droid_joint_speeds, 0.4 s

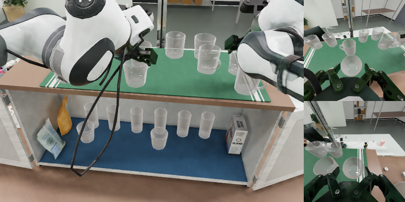R joints -43 -30 59 -115 17 142 12, 592 -268 541, 72 3 -70, 4 -100 0, 88. L joints 33 -34 -69 -111 -14 139 -23, 489 81 544, 70 -16 -69, -23 -97 0, 87. Camera -177 1 903, 79 3 -61, 6 -100 2

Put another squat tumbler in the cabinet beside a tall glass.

[-0.07, 0.04, 0.08, 0.00, -0.03, 0.06, 0.02, 0.00, 0.08, 0.02, -0.08, 0.00, 0.01, 0.05, -0.01, 0.00]
